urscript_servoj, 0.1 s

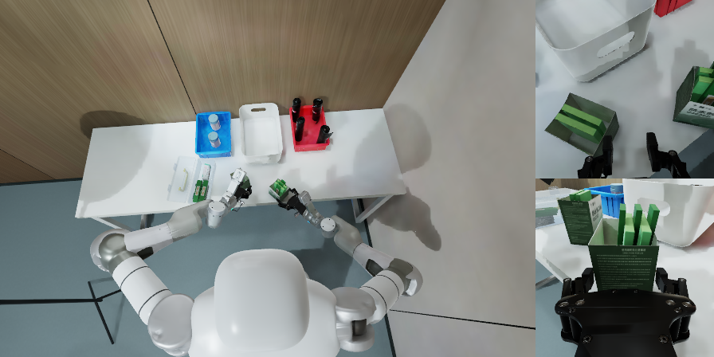R joints 32 46 -72 -78 51 -20 4, 497 -106 53, 71 65 -26, 68 -74 0, 71. L joints -78 44 104 -103 -95 13 31, 517 71 142, 66 -38 -65, -50 -87 -1, 34. Camera 64 -21 1286, 39 -1 -92, -5 -100 -1
servoj([0.5588, 0.7989, -1.2624, -1.3545, 0.8946, -0.3524, 0.0782]) # right
rq_move(1) # right
servoj([-1.3582, 0.7595, 1.8119, -1.7985, -1.6555, 0.2200, 0.5354]) # left
rq_move(132) # left

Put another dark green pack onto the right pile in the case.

servoj([0.5637, 0.7906, -1.2630, -1.3482, 0.8931, -0.3474, 0.0800]) # right
rq_move(0) # right
servoj([-1.3061, 0.7549, 1.8414, -1.8174, -1.5328, 0.0969, 0.5044]) # left
rq_move(135) # left
